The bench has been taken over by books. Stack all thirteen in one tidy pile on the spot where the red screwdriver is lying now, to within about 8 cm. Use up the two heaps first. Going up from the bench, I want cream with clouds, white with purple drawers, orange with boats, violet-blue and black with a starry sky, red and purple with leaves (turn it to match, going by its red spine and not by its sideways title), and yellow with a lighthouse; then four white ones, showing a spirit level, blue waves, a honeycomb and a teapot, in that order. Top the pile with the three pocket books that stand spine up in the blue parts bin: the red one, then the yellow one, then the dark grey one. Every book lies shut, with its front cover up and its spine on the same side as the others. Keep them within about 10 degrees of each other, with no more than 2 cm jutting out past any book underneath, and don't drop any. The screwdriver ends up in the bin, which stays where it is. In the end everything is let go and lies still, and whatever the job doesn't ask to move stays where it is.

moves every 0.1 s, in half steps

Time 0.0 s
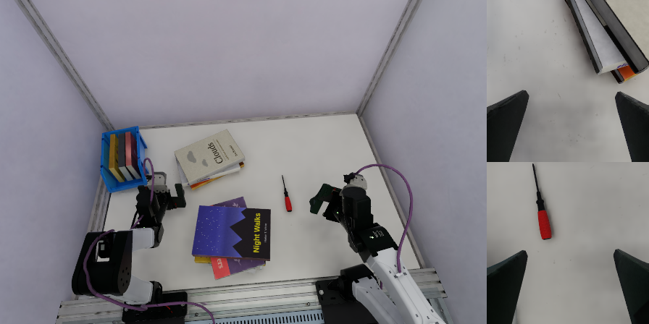C557 R562710344489558581593535487087 L427733367503536593600497498086

R498468498500498502494 L515476489496498500500
R494438498500496506494 L530452478492494501500
R490390505503494510485 L563426485486490501494
R487350517509494513489 L592406501484486499494
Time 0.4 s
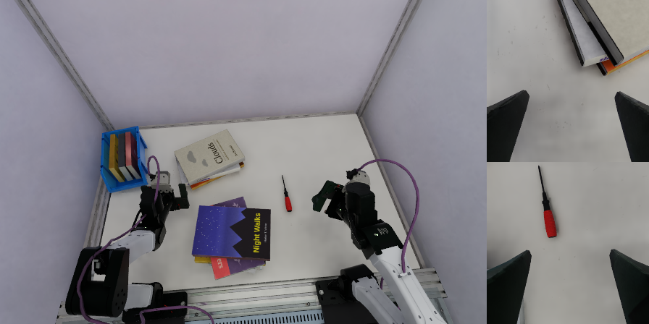C557 R562701345487558580592537488076 L434727365503539592600498498084

R487356517509492513483 L595424517480482499491
R487380513503492512490 L577456512474478498494
R487406507497492510492 L558482502472474500500
R488410503497492510491 L556492502472476502494
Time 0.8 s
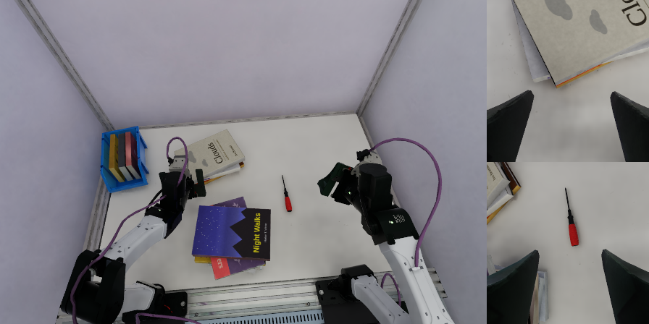C557 R561682349483555582590543490062 L450717368500546589600496502076

R488406505499490510492 L564486507474478502495
R490400503503492510495 L569476511478482500500
R488400503503490510495 L573476511480482499495
R486398501505490510495 L574480507482482499495
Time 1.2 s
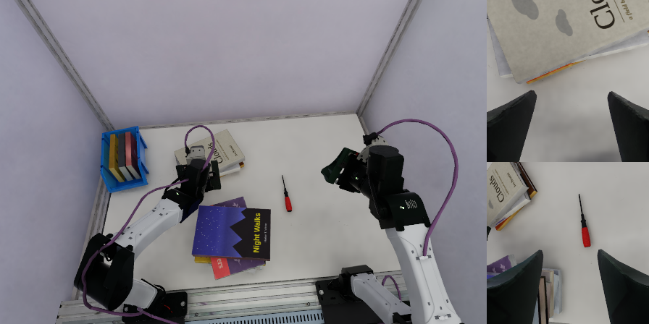C557 R560669351479554581588547492053 L463714370496555583600497507069

R486400501505490512500 L576484504482484499500
R484402501505490510500 L576488500482486501495
R484402501503490510500 L576488500482486501495
R484400501503490510500 L578488500484486501500
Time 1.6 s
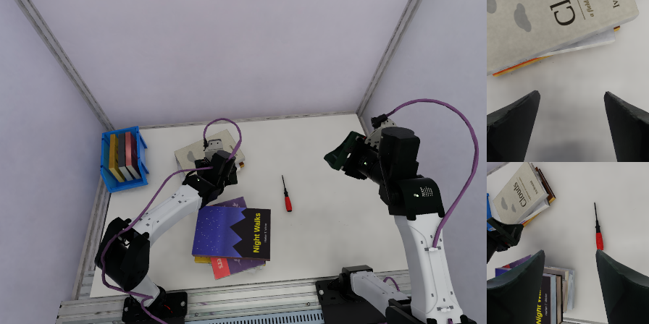C557 R559654354474551582586550496051 L477712372494562578599496511063

R488430497501492508500 L579492496484488501495
R491464489500494506500 L579498490486490501500
R493490485 L577500488486490501500
R495492488 L577504486488492501500
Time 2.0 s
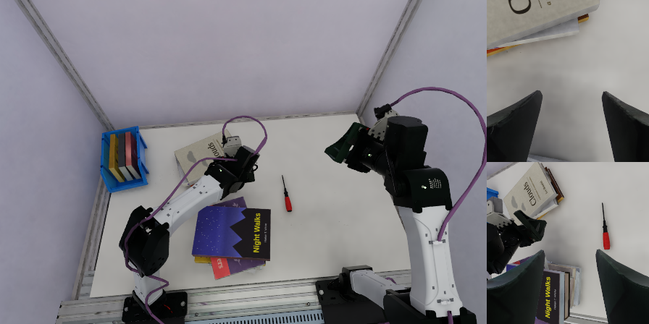C557 R558649354471551581585552498051 L492712372494568573599495512059

R495486492 L579506486490492501500
R496484494506498502500 L578508482490494503500
R496482496506498502500 L576512479492494503494
R498482496506500502500 L576514477494494504494
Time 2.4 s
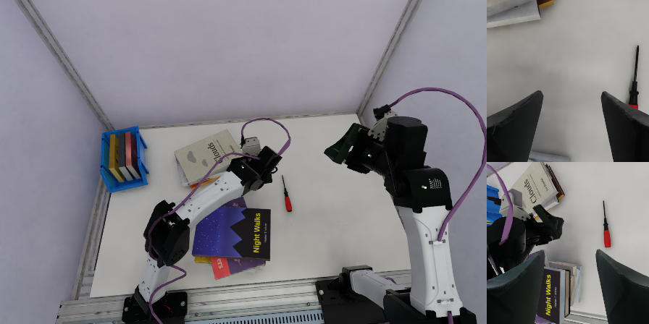C557 R558649353470552580585553498051 L507715370495572570599495512056

R498484498506500502500 L572518477496494506500
R500488498 L572520477498496506500
R500494500 L572524475500498506500
L568526473500498506500
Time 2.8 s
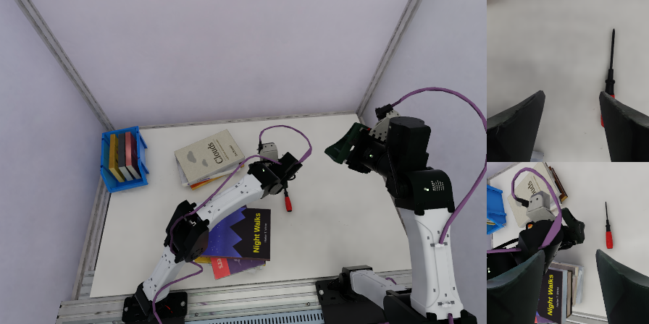C557 R557648353469550581585553499051 L520720367496573568599496511054

L566528475504498506500
L560528476504498506500
L548526479505498508500
L537520485506496506500
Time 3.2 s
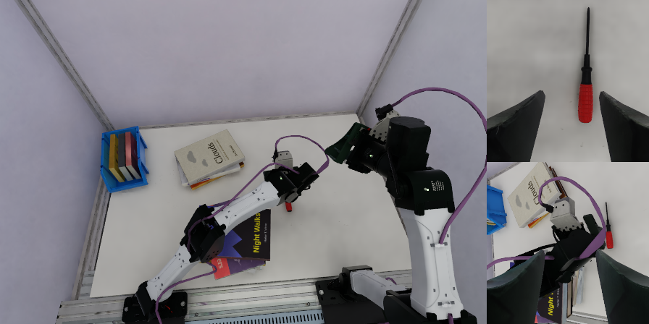C557 R557648353469550581585553499051 L532726363496574568600497509054

L519508491506496506500
L511504493506496506500
L506504494506496504500
L510504497508496505500
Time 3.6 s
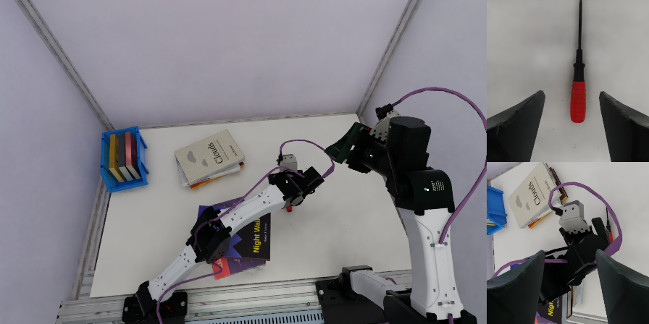C557 R557647353469550581584553499051 L534729362496573568600498509054

L512506495506496504500
L514508495506498504500
L510506495506498504500
L506504494506498504500
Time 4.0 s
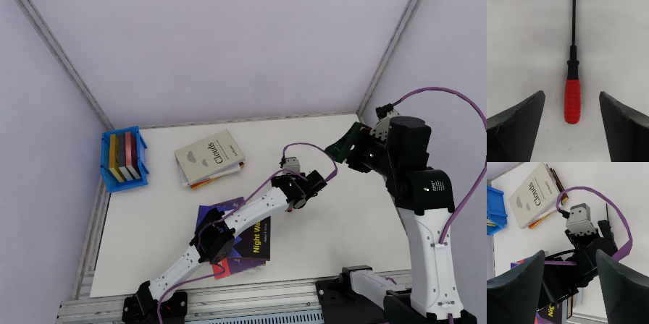C557 R557647353469549581584554499051 L537732361495573568600498509054

L506502494506498504500
L506500496506498504500
L504496498506496504500
L502492500506496502500
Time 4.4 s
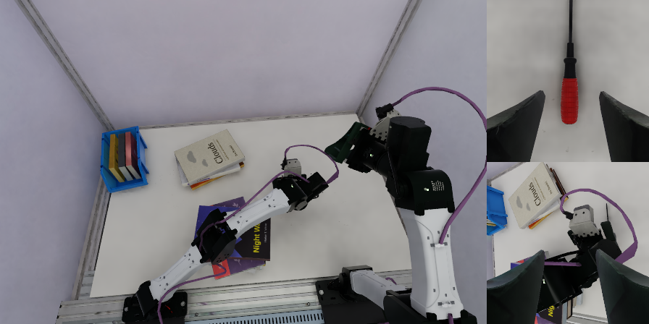C557 R557647353469549581584554499051 L538733361495573568600498509054

L498488500506496502500
L496490500506498504500
L496490500506498504500
L496490498506498504500
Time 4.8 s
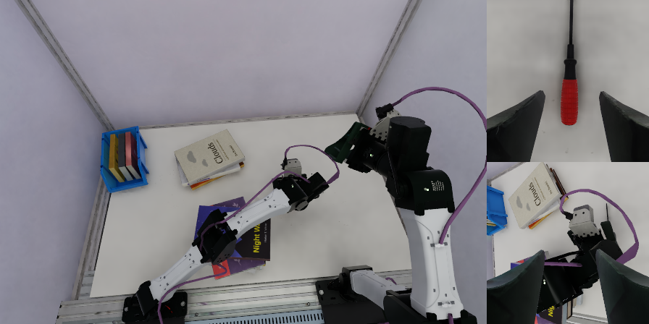C557 R557647353469549581584554499051 L537733361494572569600499510054

L498492498
L500492500
L500494502
L500498502
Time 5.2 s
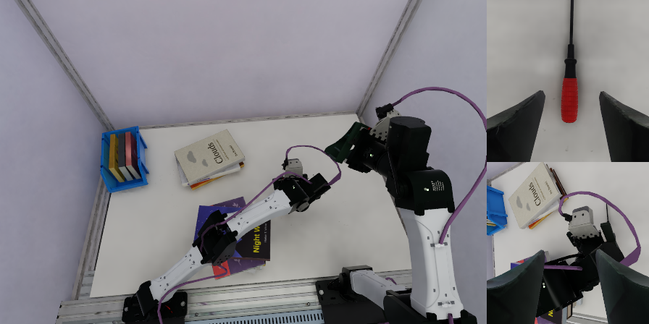C557 R557647353469549581584554499051 L538731361493571570600499510054

hold
L498506500
L498506500
L498506500
L498506500
L498506500
L498506500
L498518498
L498532496
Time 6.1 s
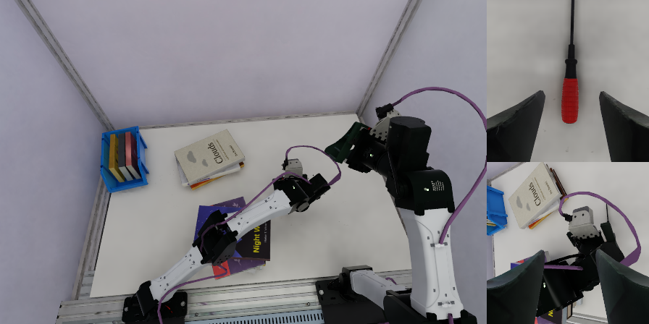C557 R557647353469549581584554499051 L537733360492571570599501510054

L500542496
L508534499
L514524501503502490500
L518522501505502490500
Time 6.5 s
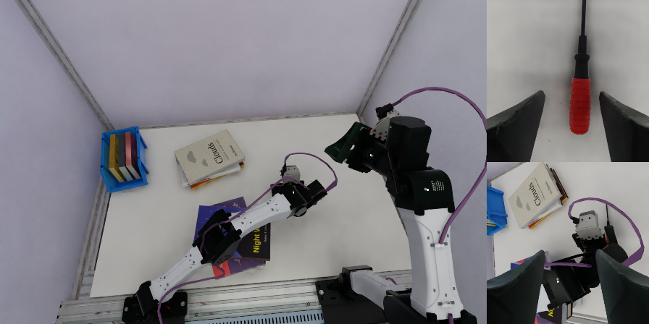C557 R557647353469549581584554499051 L535743359490572568599504510054

L518508501505502490477
L522486504505502488477
L518482503505502490484
L514482501503502492500
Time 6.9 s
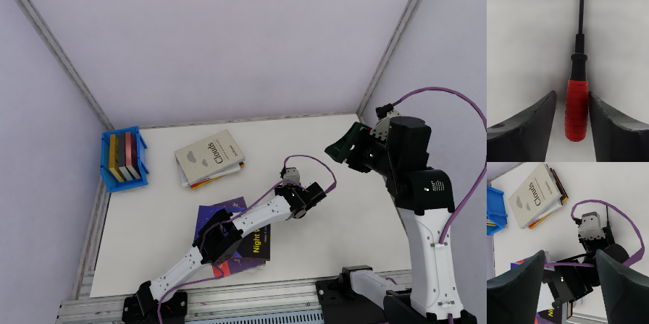C557 R557647353469549581584554499051 L536744359491572569599503510031

L510484499502502494500
L510482499502502494500
L510482499502502494500
L508482499500502496470
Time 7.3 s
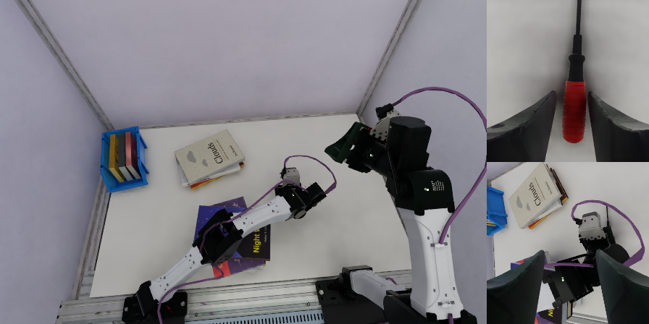C557 R557647353469549581584554499051 L537745360492571570599501510026

L506482496500502496470
L506484496500502496481
L504484498500502496480
L506484498500500496480
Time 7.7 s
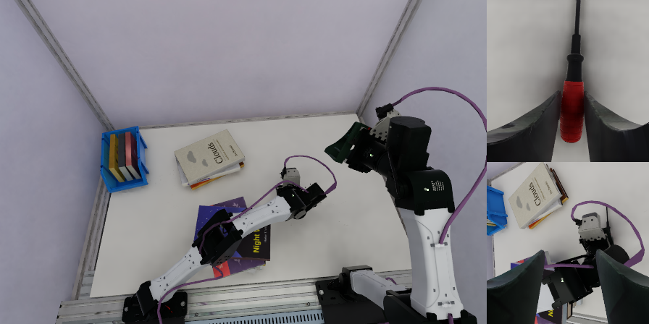C557 R557647353469549581584554499051 L537744359492571570600501510021

L506486500
L504492502
L502476500
L502454500
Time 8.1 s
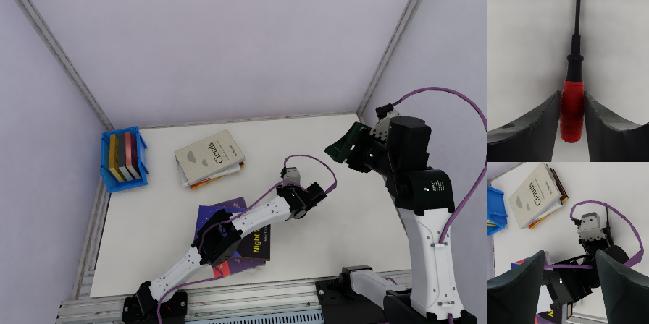C557 R557647353469549581584554499051 L537743359493571570600500509021

L502436502
L500424502
L496444498
L488472495
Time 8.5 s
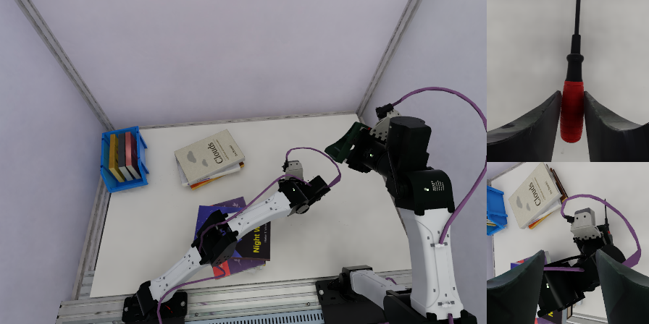C557 R557647353469549581584554499051 L539733360495570571600497509021

L486494493496500506490
L488504495498500506490
L492502497
L492502497
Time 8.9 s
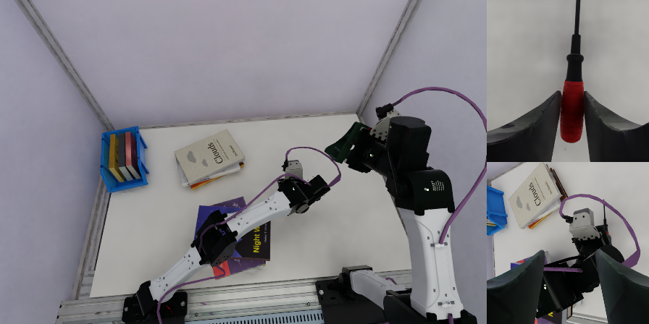C557 R557647353469549581584554499051 L538732360495571570600498509021

L494502498
L494500500
hold
hold
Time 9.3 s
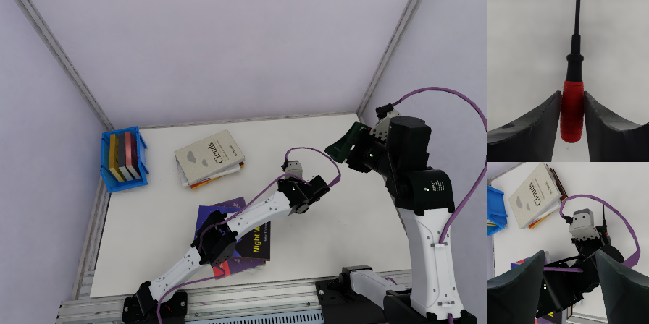C557 R557647353469549581584554499051 L537733359494571570600499509021

hold
hold
L482472503
L464444503
L429418505
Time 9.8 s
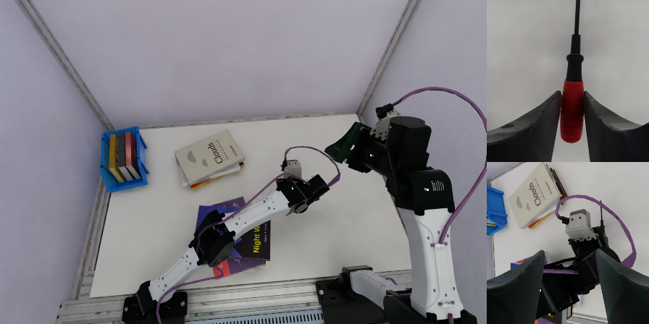C557 R557647353469549581584554499051 L535728358494571570600500509021

L405404509
L387408510500498498490
L384418518
L399444515500498498490
